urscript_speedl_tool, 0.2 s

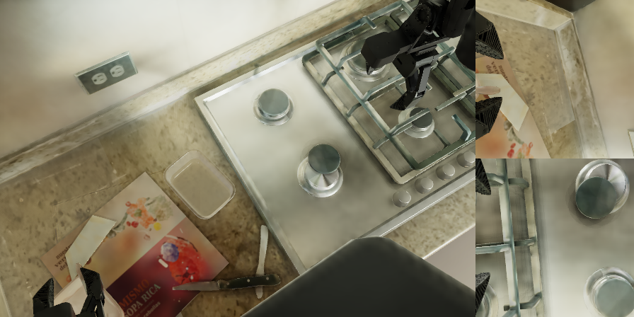R 318 708 443, -10 100 -3, -40 -2 91, 90. L -317 709 46, -44 54 72, 90 23 38, 49. Camera 814, 0 93 37, 100 0 0

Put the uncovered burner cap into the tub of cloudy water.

speedl(in_tool([0.229, -0.064, 0.135, -0.02, 0.11, 0.26]), a=5) # right
rq_move(12) # right
speedl(in_tool([0.000, 0.000, 0.000, 0.00, 0.00, 0.00]), a=5) # left
rq_move(121) # left
